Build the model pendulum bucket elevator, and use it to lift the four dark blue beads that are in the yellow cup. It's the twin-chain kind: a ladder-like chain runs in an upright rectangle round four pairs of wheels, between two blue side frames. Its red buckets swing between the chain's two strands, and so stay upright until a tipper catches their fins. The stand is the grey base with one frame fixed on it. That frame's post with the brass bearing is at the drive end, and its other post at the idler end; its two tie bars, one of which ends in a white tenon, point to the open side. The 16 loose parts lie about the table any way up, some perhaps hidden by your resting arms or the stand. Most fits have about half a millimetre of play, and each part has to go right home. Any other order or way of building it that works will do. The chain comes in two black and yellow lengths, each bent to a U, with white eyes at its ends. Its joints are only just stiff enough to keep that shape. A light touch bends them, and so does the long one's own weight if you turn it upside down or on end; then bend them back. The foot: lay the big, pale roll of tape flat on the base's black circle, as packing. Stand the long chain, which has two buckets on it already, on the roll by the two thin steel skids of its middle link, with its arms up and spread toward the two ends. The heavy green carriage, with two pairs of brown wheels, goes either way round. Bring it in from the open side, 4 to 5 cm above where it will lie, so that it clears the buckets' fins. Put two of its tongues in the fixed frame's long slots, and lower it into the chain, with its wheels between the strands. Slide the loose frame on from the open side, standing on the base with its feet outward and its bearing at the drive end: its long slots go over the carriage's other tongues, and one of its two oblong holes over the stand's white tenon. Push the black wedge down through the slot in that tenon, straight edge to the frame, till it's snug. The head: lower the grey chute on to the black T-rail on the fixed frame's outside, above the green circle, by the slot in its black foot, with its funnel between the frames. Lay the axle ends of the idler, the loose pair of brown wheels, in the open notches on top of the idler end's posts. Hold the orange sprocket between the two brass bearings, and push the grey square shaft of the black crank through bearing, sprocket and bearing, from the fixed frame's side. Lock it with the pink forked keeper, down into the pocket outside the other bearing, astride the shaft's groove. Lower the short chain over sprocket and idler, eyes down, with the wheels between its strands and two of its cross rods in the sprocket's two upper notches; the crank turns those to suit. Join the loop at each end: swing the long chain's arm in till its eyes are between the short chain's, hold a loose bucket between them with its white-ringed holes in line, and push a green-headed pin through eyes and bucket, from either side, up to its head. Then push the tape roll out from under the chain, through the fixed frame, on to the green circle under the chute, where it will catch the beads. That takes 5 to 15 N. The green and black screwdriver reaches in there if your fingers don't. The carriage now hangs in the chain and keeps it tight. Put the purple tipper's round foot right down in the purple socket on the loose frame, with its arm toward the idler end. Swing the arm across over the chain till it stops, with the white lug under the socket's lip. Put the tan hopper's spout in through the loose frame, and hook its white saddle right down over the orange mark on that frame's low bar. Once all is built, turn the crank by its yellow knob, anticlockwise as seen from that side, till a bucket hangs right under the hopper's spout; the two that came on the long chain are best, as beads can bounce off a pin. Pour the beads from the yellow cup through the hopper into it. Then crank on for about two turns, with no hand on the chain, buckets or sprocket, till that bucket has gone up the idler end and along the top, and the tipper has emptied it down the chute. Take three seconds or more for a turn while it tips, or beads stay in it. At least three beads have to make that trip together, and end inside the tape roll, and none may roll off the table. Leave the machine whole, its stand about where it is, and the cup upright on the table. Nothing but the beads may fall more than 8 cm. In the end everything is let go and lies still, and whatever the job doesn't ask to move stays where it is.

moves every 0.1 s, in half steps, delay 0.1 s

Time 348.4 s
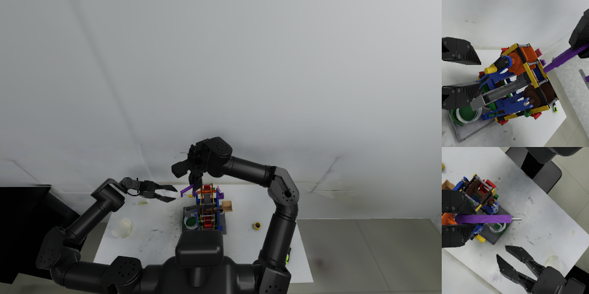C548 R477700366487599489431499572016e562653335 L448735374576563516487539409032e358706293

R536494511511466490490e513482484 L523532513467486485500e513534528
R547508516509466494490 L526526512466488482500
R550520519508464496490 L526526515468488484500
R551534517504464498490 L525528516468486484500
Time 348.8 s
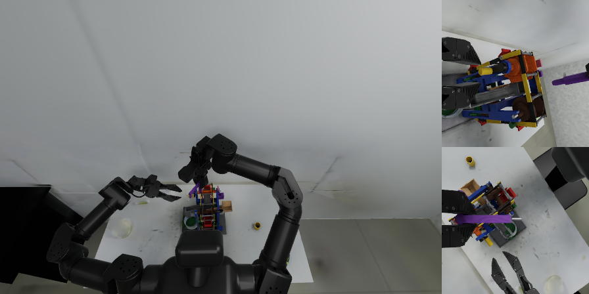C548 R485700368496600495415499552016e565652333 L454740377583556509499517402032e360711298

R549538516501462498490e532514499 L524530514467486485500
R551538517501462498490e529510495 L513522506479492491500
R553534521504466498490 L503512499494498498500
R533522512503482499490 L498506499
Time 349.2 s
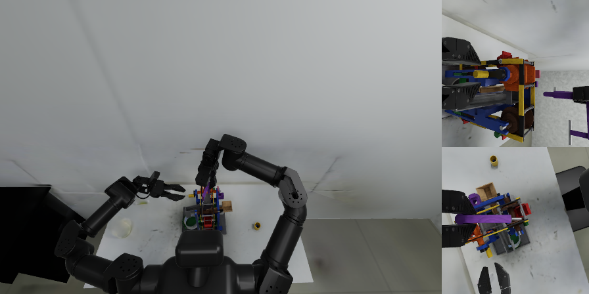C548 R495707371498600497403499526016e571655333 L458743380587550507507501400032e362715301

R528522509500482500490 L498506499
R528522509503476499490e509498494 L498506499
R530524513500478500490e505492492 L498506499
R521512509501490498490 L498506499
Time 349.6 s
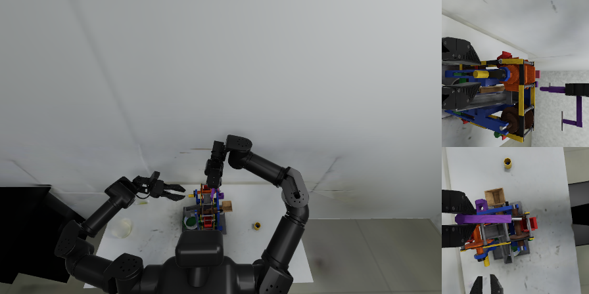C548 R501711373499600499400499510016e574658334 L458743380587550507507501400032e362715301

R514510507501492498490 L498504499
R516510505503488499490
R517512507502488501490e498486492
R512510503499490502490e494478487
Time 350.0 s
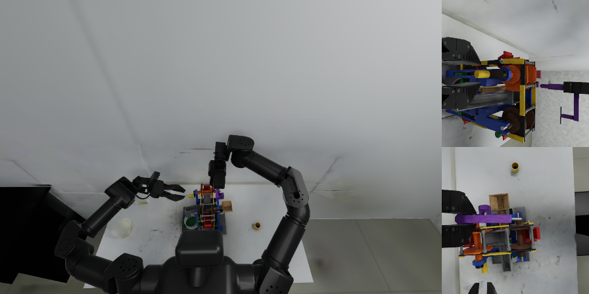C548 R504713374500600500400500501016e575657333 L457743379586550507507500400032e362715301

R516506505501494498490
R511506505501494498490
R509506504500492500490
R511508505500492500490e494488494
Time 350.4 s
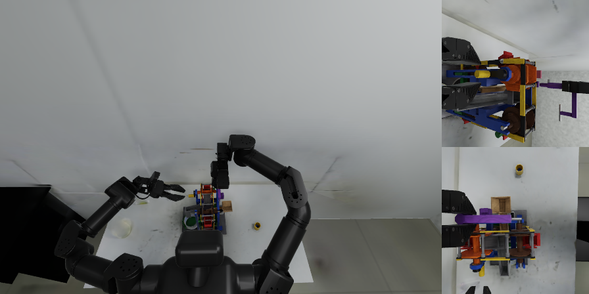C548 R506715375500600500400500495016e574655331 L457744379586550507507500400032e362715301

R506506502e490478489
R505500503
hold
hold
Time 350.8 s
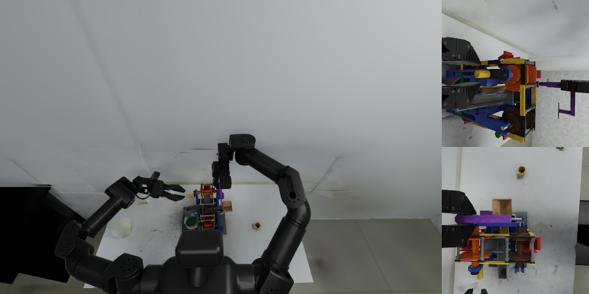C548 R507716376500600501400500493016e573653331 L457744379586550507507500400032e362715301

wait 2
R498506499
R498512499
R501514498
R501516498e496488492
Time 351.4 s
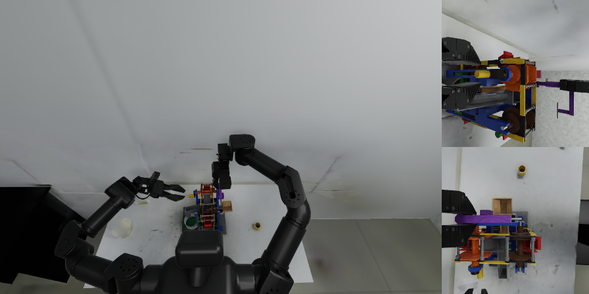C548 R507716376500600501400500493016e573653331 L457744379586550507507500400032e362715301

R501518498e494486491
R504512501
R503512499
R501514498
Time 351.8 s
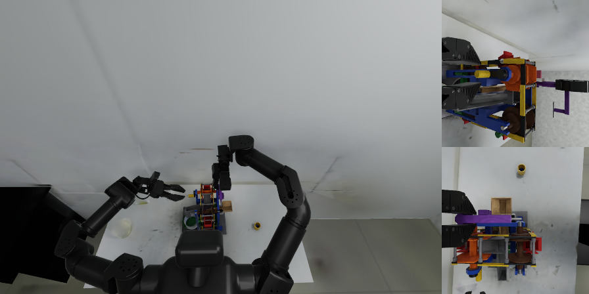C548 R507719376500600500400500493016e572652330 L457744379586550507507500400032e362715301

R501516498
R501516498
R501516498e496494495
R500516500e496492495
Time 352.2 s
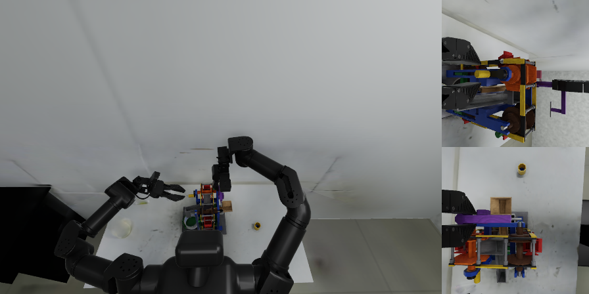C548 R507722376500600501400500493016e572652330 L457744379586550507507500400032e362715301

R500500500
R500500500
hold
hold
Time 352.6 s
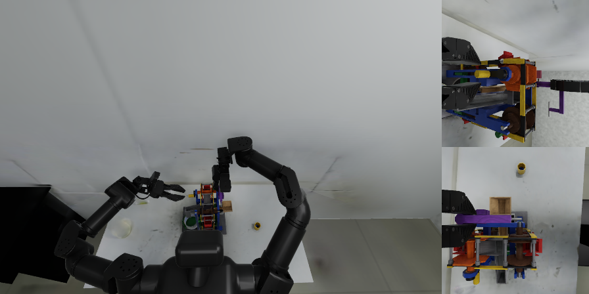C548 R507722376500600500400500493016e572651330 L457744379586550507507500400032e362715301

hold
R501504498
R501506498
R501510498
R501512498
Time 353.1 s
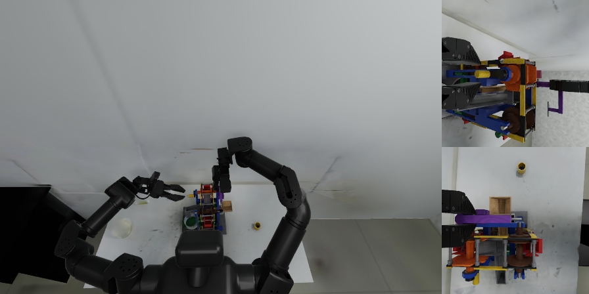C548 R507723376500600501400500493016e572651330 L457744379586550507507500400032e362715301

R501514498
R501516498
R501516498
R501516498
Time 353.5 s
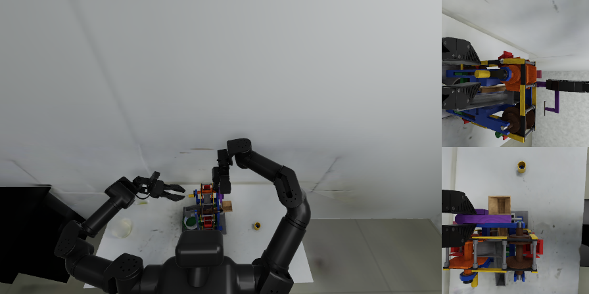C548 R507726376500600501400500493016e572651330 L457744379586550507507500400032e362715301

R501510498
R500500500
hold
hold
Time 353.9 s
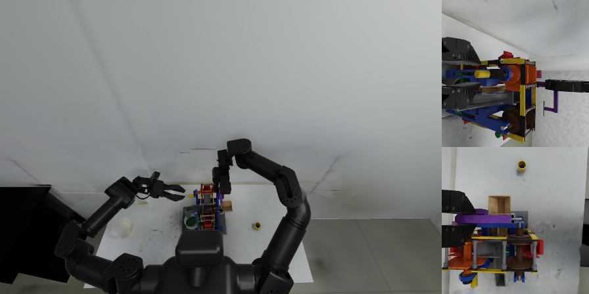C548 R507726376500600501400500493016e572652330 L457744379586550507507500400032e362715301

hold
hold
R500502500500508500490
R501502498500516500490
R501502498502524501490
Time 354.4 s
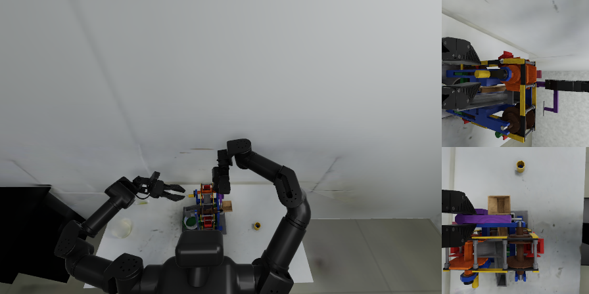C548 R507726376500600500400500495016e572651330 L457744379586550507507500400032e362715301

R501502498500528500490
R501502498500530500490
R501502498500532500490
R501502498500534500490
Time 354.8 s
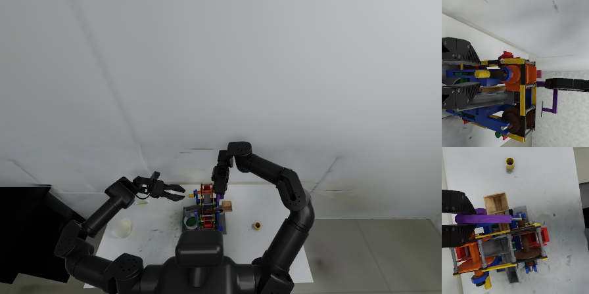C548 R508726376500600501401500517016e574648326 L457744379586550507507500400032e362715301

R501502498500534500490
R501502498500532500490e509492487
R501502498500532500490e508494488
R501502498500534500490
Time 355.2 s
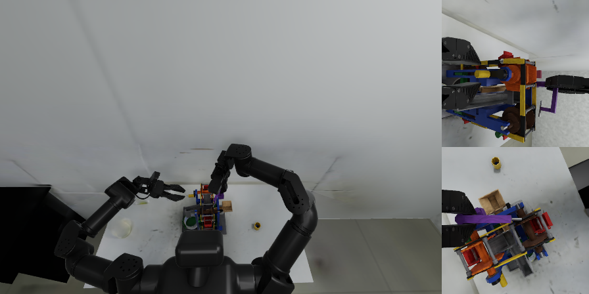C548 R508726376500600500408500540016e575645323 L457744379586550507507500400032e362715301

R501502498501534498490
R499502497501532498490
R501502498500532500490
R501502498502532501490
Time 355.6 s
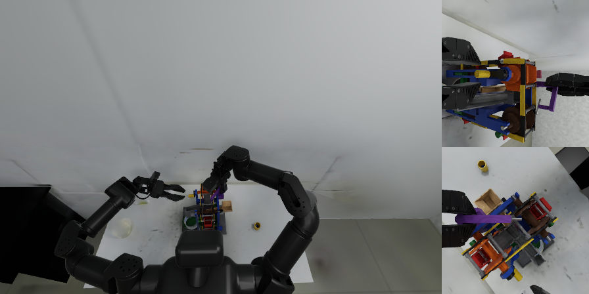C548 R508726376500600500421500561016e574642320 L457744379586550507507500400032e362715301

R501502498501532498490
R498502499501532498490e492492495
R498502499501534498490e492494497
R499502497500532500490
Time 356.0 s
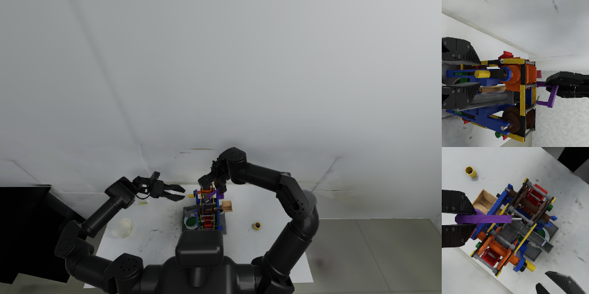C548 R508726376500600500438500579016e572639318 L457744379586550507507500400032e362715301

R500502500500532500490
R500502500500532500490
R498502499501532498490
R500500500500500500490
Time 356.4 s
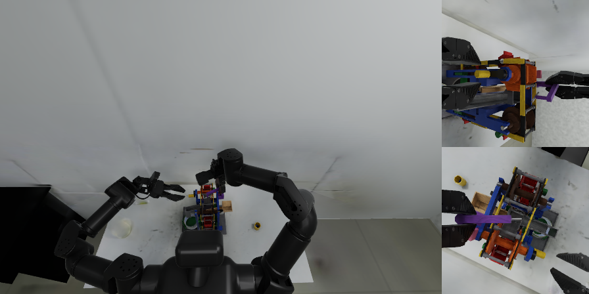C548 R508726376500600500459500591016e569638317 L457744379586550507507500400032e362715301

R500500500500500500490
R500500500499508502490
hold
hold
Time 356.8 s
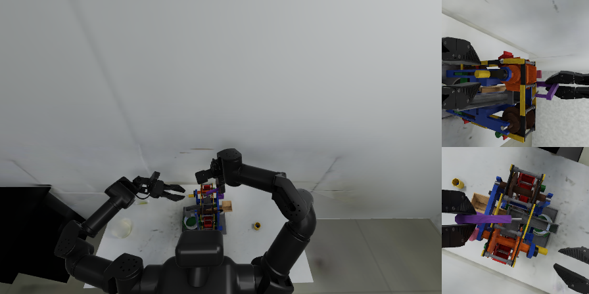C548 R508726376500600500462500593016e568638317 L457744379586550507507500400032e362715301

hold
R500500500500508500490
R501500498500516500490
R501500498501520498490
R501500498501522498490
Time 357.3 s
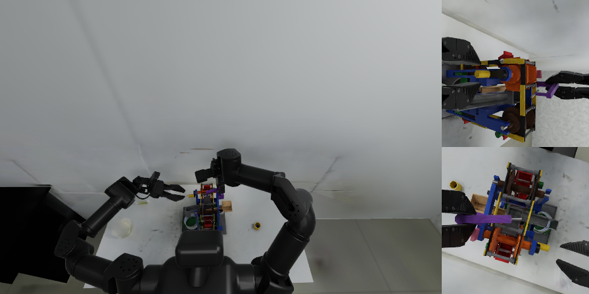C548 R508726376500600500469500595016e567637317 L457744379586550507507500400032e362715301

R501500498500522500490
R501500498500522500490
R500500500500520500490
R500500500500518500490e495504508
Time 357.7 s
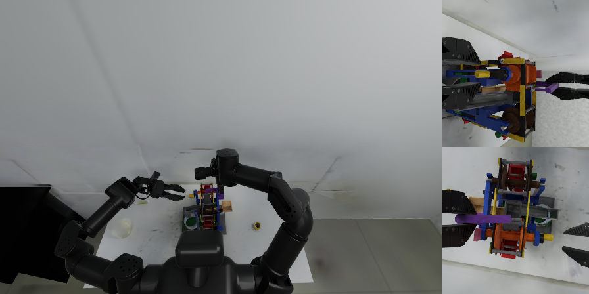C548 R508726375500600500485500599016e564636317 L457744379586550507507500400032e362715301

R501500498500516500490e498506511
R498500499500514500490
R500500500500512500490
R500500500500512500490
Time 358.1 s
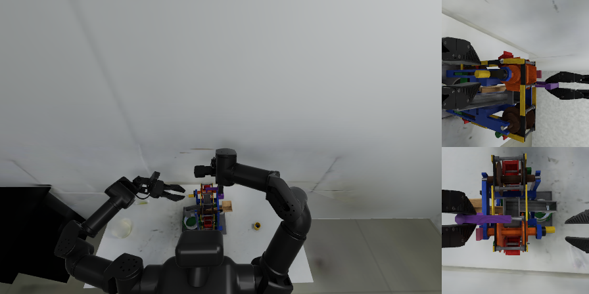C548 R508726375500600500496500600016e563636318 L457744379586550507507500400032e362715301

R500500500500500500490
R500500500500500500490
hold
hold
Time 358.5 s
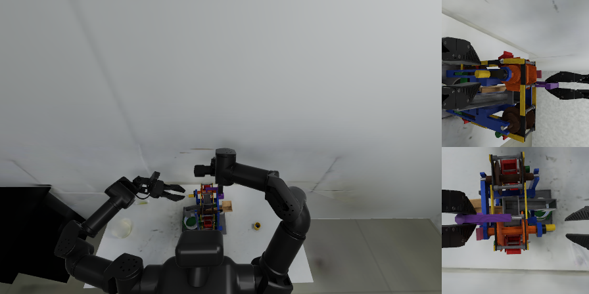C548 R508726375500600500499500600016e562636318 L457744379586550507507500400032e362715301

hold
hold
R500500500500500500531
R500500500500500500531
